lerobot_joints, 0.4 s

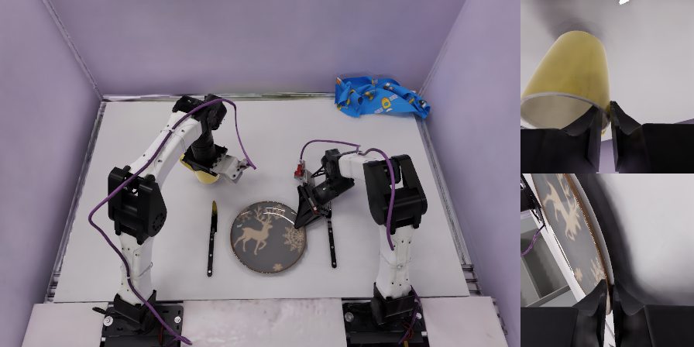R joints 13 122 71 -50 -55 -13, 256 -105 16, -29 77 -56, 19 -53 -83, 6. L joints -24 121 115 -86 0 94, 385 176 128, -3 0 -100, -88 47 2, 7. Camera -160 3 980, 52 0 -85, -1 -100 -1
{"right_j1.pos": 13.0, "right_j2.pos": 121.9, "right_j3.pos": 71.3, "right_j4.pos": -50.1, "right_j5.pos": -55.0, "right_j6.pos": -12.6, "right_grip.pos": 7, "left_j1.pos": -24.3, "left_j2.pos": 121.1, "left_j3.pos": 115.3, "left_j4.pos": -86.0, "left_j5.pos": 0.5, "left_j6.pos": 94.4, "left_grip.pos": 8}

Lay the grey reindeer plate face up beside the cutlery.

{"right_j1.pos": 13.1, "right_j2.pos": 121.4, "right_j3.pos": 71.3, "right_j4.pos": -49.7, "right_j5.pos": -54.5, "right_j6.pos": -12.1, "right_grip.pos": 0, "left_j1.pos": -24.4, "left_j2.pos": 121.5, "left_j3.pos": 115.7, "left_j4.pos": -85.8, "left_j5.pos": 0.5, "left_j6.pos": 94.5, "left_grip.pos": 0}
